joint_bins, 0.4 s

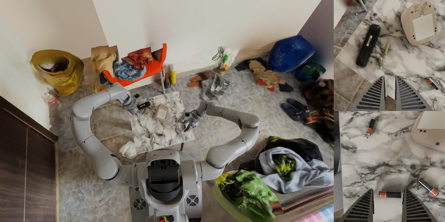R joints 34 -63 -115 -105 32 -25 43, 447 -182 21, 0 35 -94, 100 0 0, 65. L joints -58 40 128 -91 -102 55 -2, 536 186 117, 12 -12 -99, -70 -71 0, 24. Camera -164 -7 1408, 48 -3 -87, -6 -100 -1

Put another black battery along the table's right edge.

135 124 129 119 130 121 131 143 128 128 128 128 128 128 128 56
